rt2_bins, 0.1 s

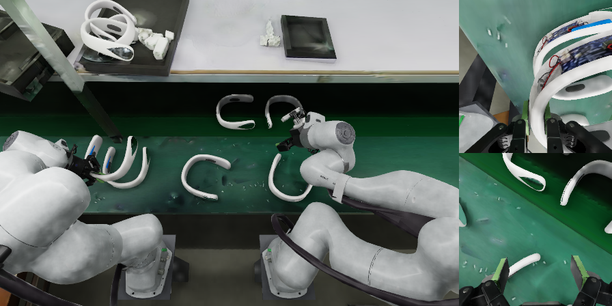R 440 -285 180, 43 32 -85, 61 -80 1, 88. L 279 478 147, 3 -34 -94, 97 -20 10, 20. Camera -102 -48 1116, 46 0 -89, 0 -100 0

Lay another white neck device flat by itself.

0 128 128 128 128 128 128 0 128 138 127 131 128 135 255
